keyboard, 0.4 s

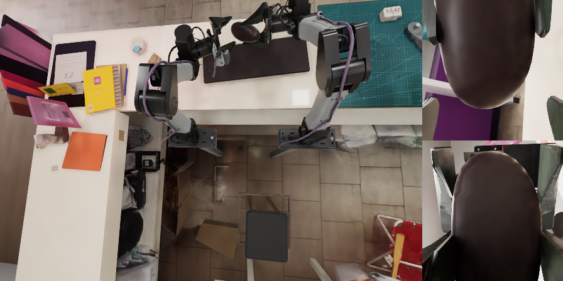R 9 691 473, -98 20 8, 13 85 -51, 61. L -41 714 499, 93 9 36, 11 87 -49, 87. Camera 856, -16 98 13, 99 16 0

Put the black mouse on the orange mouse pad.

R> x41 L> d11 r4 s9
